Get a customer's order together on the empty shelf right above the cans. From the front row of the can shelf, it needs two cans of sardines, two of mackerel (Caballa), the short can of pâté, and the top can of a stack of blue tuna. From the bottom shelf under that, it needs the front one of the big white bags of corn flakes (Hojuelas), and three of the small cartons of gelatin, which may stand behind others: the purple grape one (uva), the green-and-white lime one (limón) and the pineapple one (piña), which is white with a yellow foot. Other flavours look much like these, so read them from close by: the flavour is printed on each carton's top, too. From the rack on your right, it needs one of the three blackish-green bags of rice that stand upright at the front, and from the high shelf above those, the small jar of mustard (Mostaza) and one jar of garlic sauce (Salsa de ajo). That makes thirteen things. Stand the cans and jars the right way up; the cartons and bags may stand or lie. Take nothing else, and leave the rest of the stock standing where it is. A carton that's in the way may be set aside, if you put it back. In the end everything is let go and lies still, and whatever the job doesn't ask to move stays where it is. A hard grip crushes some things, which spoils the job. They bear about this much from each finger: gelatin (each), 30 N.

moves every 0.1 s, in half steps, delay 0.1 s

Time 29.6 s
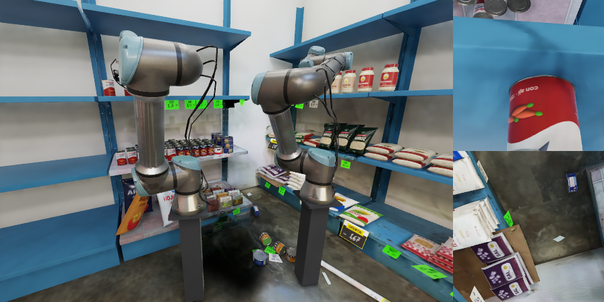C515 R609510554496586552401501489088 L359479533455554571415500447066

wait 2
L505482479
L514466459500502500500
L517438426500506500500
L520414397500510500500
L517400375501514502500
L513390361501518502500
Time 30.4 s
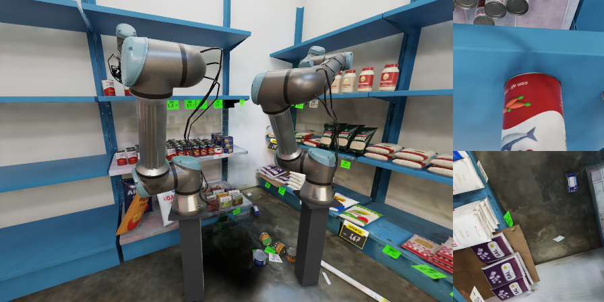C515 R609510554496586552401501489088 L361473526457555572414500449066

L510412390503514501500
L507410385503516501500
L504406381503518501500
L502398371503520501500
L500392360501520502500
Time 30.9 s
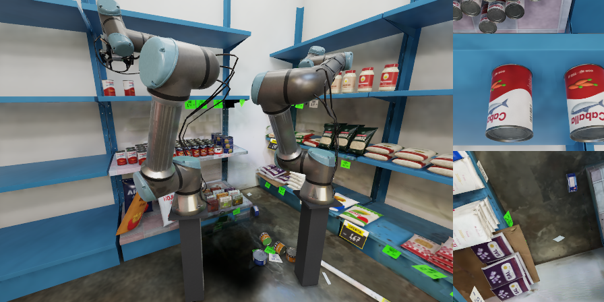C515 R609510554496586552401501489088 L362458506464554576410500457066

L498390357503522501500
L498388357503522501500
L497400370503520501500
L497410384503518501500
L497434417503512501500
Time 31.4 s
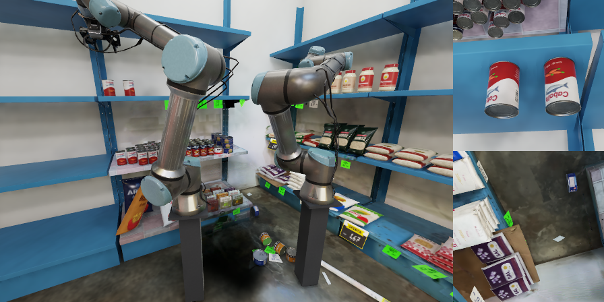C515 R609510554496586552401501489088 L361444487472554579406500466066

L499456448503508501500
L500474471
L500486486
L500494493
L501496497
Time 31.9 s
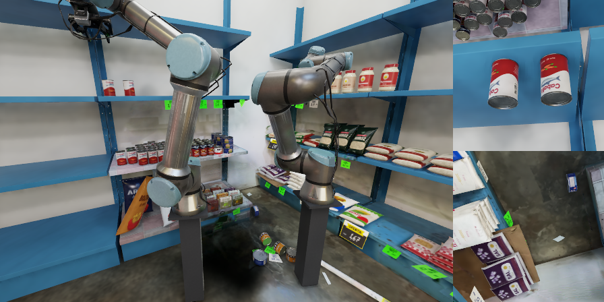C515 R609510554496586552401501489088 L361437479475553581404500471066

hold
hold
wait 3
R508494504499502498500
R534476518499510496500
R572448538501524490500
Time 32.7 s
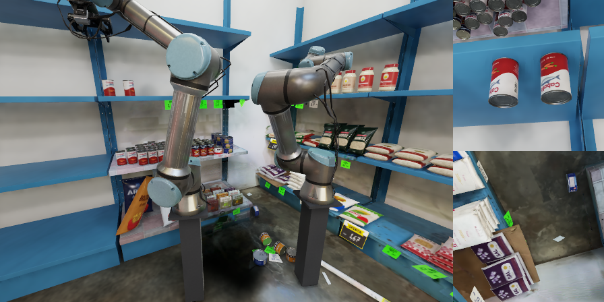C515 R610510554496586551401502489088 L361437478475553581404500471066

R617416566503538483500
R661382592509554477500
R700352618514570474500
R664376597514558478500
R684360612520566477500
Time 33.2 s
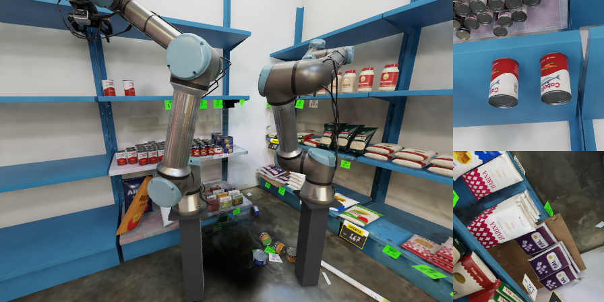C515 R628497564514584552401510510088 L361437479475553581404500471066

R698346625528572477500
R659374603525558480500
R675360616533566480500
R679352623542572479500
R642382600535558484500
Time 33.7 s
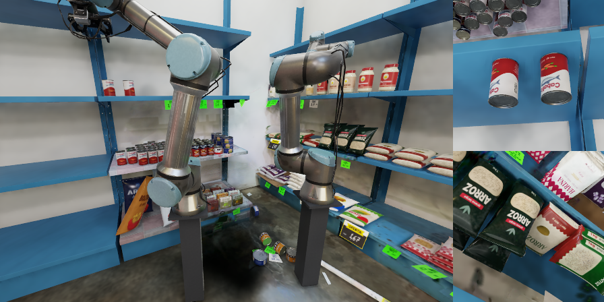C515 R655476581541574553412517544088 L361437479475553581404500471066

R645376605542562484500
R639380602545560484500
R632384599548560485500
R617398588546554486500
R586422567538542489500
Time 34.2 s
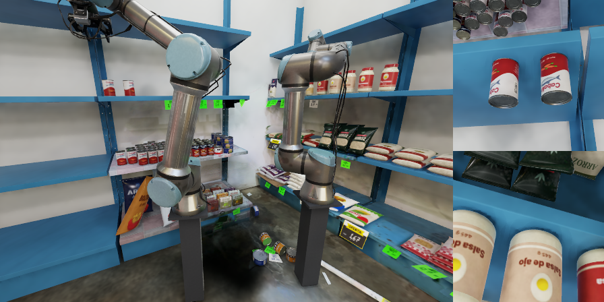C515 R677457597564559550433511573088 L361437479475553581404500471066

R556448544527528494500
R532470526517516496500
R516484513509508499500
R507492507
R503496505
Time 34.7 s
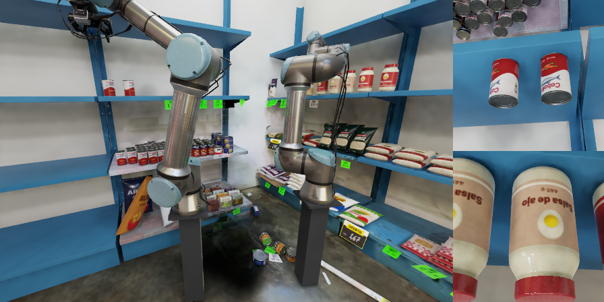C515 R686450603573550547445503583088 L361437479475553581404500471066

hold
hold
hold
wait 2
R505506504500502500495
R511510509502504499495
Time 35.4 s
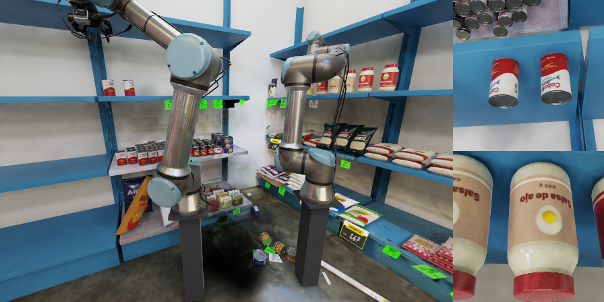C515 R686449604573549547445502584088 L361437479475553581404500471066

R517516515502504499495
R522518519503506498490
R526522521503506498500
R527524523503506501500
R529524521
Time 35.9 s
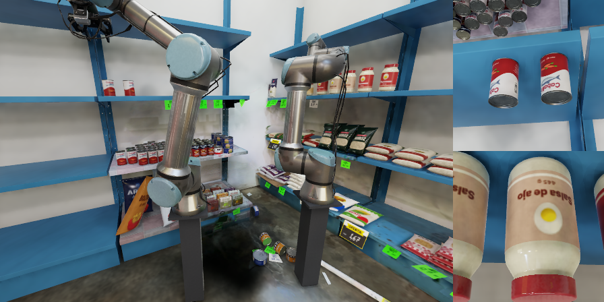C515 R688451606575548546447501585081 L361437479475553581404500471066

R529524521503504501504
R531522520502504499505
R531522518502504499505
R531522518502502499505
R533522516
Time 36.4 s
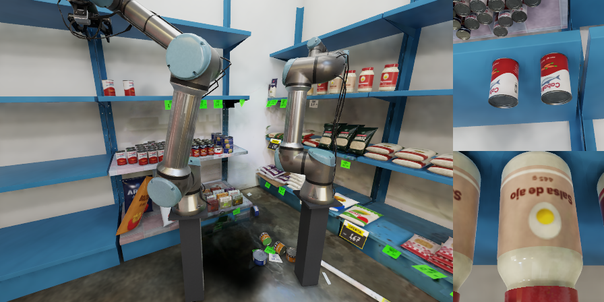C515 R692454609576547545449501586082 L361437479475553581404500471066

R531520518
R530522516
R526518514
R522514512
R517510508500502500460
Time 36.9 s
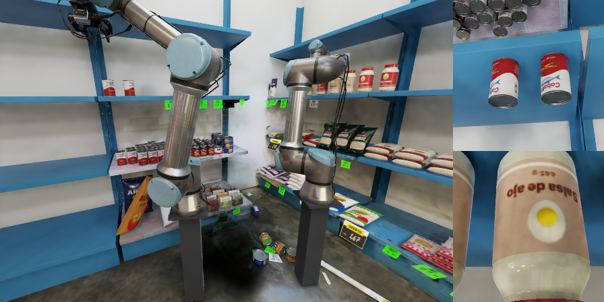C515 R697458612576547545449500586083 L361437479475553581404500471066

R511506505500502500460
R507504503500502500460
R504502499
R502502499500500500467
R502502499500500500470
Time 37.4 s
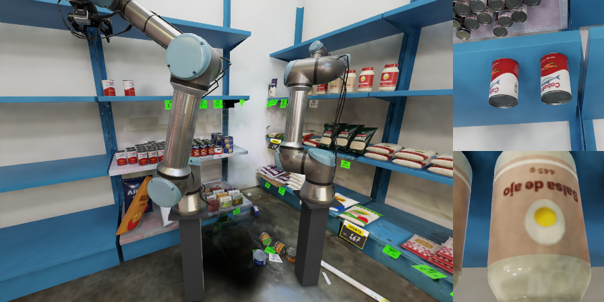C515 R698458613576547544450500586069 L361437479475553581404500471066

R502502499500500500470
R502502499500500500470
hold
hold
hold
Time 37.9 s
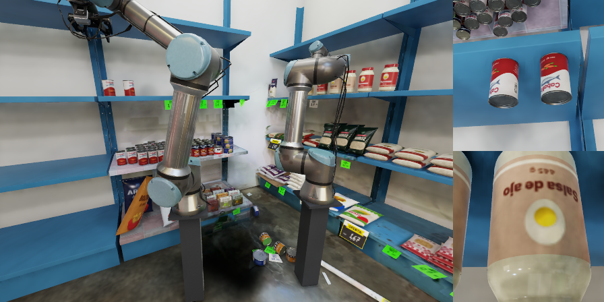C515 R698458613576547545450500586069 L361437479475553581404500471066

hold
R492492496
R484484494
R469470490500498500490
R453454488501496497490
R434432489502496496490
R422418488503494493490
